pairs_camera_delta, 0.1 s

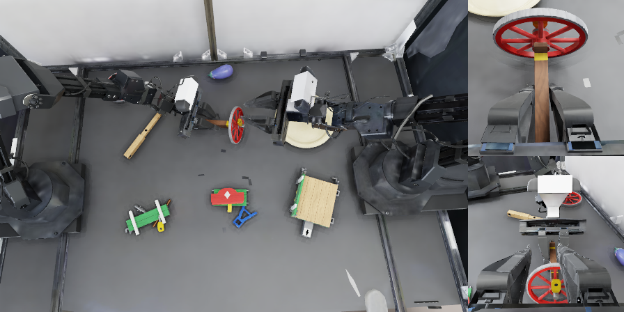R 32 -106 682, -94 -13 33, 22 -93 28, 29. L -48 -92 838, 84 33 42, -22 93 -29, 14. Camera 810, -1 -31 -95

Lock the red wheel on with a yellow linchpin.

R: position x=+0 y=+0 z=+0 rotation rx=+0.0 ry=-0.1 rz=+0.0 grip=+1 | L: position x=+0 y=+2 z=+6 rotation rx=+0.1 ry=+0.0 rz=-0.1 grip=-14
